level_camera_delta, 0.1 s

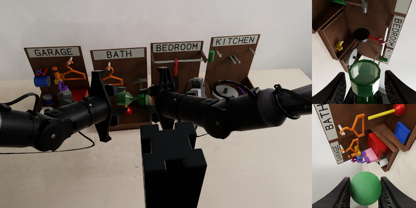R -24 370 448, -66 36 66, 6 90 -43, 34. L -89 373 450, 49 35 80, -4 -91 42, 46. Camera 579, 0 65 76, 100 0 0

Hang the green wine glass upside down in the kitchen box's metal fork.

R500500500500500500489 L475494473501500506499
